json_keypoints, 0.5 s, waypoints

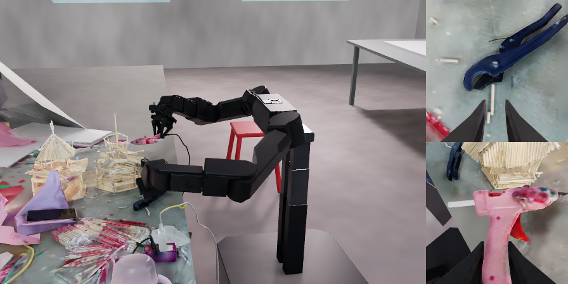R 575 -151 128, 33 61 -72, 77 -62 -17, 29. L 642 296 52, 15 -48 -87, -96 -27 -2, 23. Base. Camera 687 1889 840, -16 -93 -34, -99 17 0
{"right": {"points": [534.9, -224.2, 213.9, 556.3, -135.7, 132.1, 593.6, -165.9, 123.7]}, "left": {"points": [624.3, 353.2, 155.6, 621.6, 290.2, 51.2, 663.2, 302.0, 52.0]}, "base": [0.0, 0.0, 0.000]}

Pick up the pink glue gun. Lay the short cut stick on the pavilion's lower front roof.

{"right": {"points": [534.9, -224.2, 213.8, 567.4, -144.6, 129.4, 582.7, -157.0, 126.0]}, "left": {"points": [630.4, 359.9, 145.1, 622.7, 297.6, 40.5, 665.7, 307.6, 40.7]}, "base": [-0.1, 0.1, 0.001]}
